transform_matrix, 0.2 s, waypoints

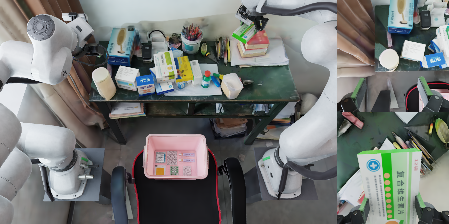R 629 -371 201, -1 0 -100, 68 74 -1, 75. L 347 345 353, 48 0 -88, 1 -100 0, 90. Camera -264 27 1083, 44 0 -90, 0 -100 -1
right matrix: -0.737 0.676 -0.013 0.629 0.676 0.737 0.004 -0.371 0.013 -0.006 -1.000 0.201; gripper: 0.075
left matrix: 0.877 0.009 0.481 0.347 0.008 -1.000 0.004 0.345 0.481 0.001 -0.877 0.353; gripper: 0.090

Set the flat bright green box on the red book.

right matrix: -0.643 0.766 -0.003 0.639 0.766 0.643 0.004 -0.441 0.005 0.000 -1.000 0.195; gripper: 0.035
left matrix: 0.877 0.009 0.481 0.347 0.008 -1.000 0.003 0.345 0.481 0.001 -0.877 0.352
